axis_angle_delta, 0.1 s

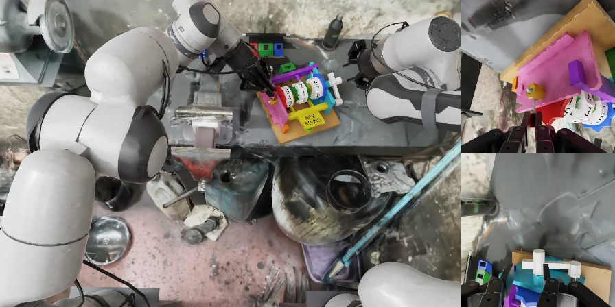R 665 -345 150, 43 14 -89, -84 -31 -45, 38. L 614 -116 121, -40 -69 -60, 87 -49 0, 10. Camera 72 -2 922, 39 0 -92, 2 -100 1

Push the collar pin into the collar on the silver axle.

right position: 0.0 0.0 0.0; gripper: 3.8
left position: 0.0 0.0 -0.5; rotation: -0.52 -0.84 0.12 0.1; gripper: 0.0
